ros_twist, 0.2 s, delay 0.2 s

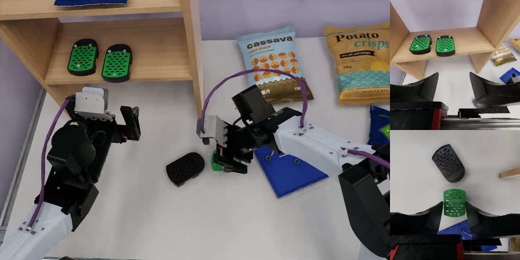R 315 -17 58, 1 65 -76, 100 -4 -2, 60. L 368 229 227, 99 -12 -12, -12 -99 -1, 83. Camera -14 -12 852, 46 9 -88, 4 -100 -8

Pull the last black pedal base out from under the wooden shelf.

right_twist: {linear: {x: 0.032, y: 0.003, z: 0.001}, angular: {x: 0.00, y: -0.01, z: 0.46}}
right_gripper: {position: 0.019}
left_twist: {linear: {x: 0.021, y: 0.002, z: 0.004}, angular: {x: -0.01, y: 0.01, z: 0.01}}
left_gripper: {position: 0.082}
